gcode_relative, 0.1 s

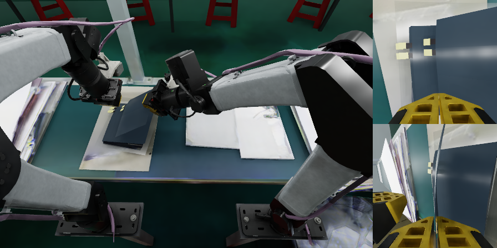R 287 124 123, 26 80 -54, -7 -54 -84, 3. L 290 225 129, 25 -6 -97, -11 -99 4, 0. Camera -84 -1 553, 58 2 -82, 2 -100 -1

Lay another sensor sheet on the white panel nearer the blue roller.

T1 G91 G1 X3.1 Y-8.9 Z1.4 A0.1 B-0.1 C0.5 S0.0
